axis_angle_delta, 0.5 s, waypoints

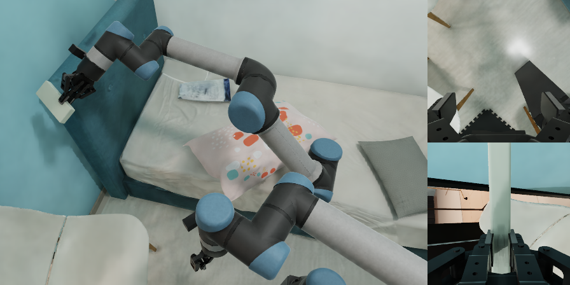R 900 -72 1023, 52 68 -52, -18 -50 -85, 13. L 321 255 866, -3 1 -100, -68 -74 1, 85. Camera 275 479 1679, 14 -59 -80, -97 -23 0

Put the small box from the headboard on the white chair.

right position: -0.4 7.6 -18.7; rotation: -0.31 0.28 0.91 16.3; gripper: 0.0
left position: 0.0 0.0 0.0
